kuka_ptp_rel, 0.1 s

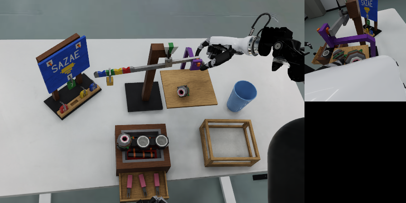R joints 86 -16 -6 29 -44 38 7, 553 -73 168, -22 88 -42, 96 12 -25, 45, tips -45 116 186, -45 179 203, -49 123 148, -68 130 137, -88 137 128. L joints 42 22 -53 -118 -96 17 12, 179 95 26, 75 2 -67, 3 -100 0, 31, tips 36 111 189, 39 178 201, 43 125 148, 65 130 140, 85 134 133. Camera 21 201 850, 50 -15 -86, -7 -99 13

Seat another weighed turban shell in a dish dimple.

R: GRIP(0.0)
L: GRIP(35.5)
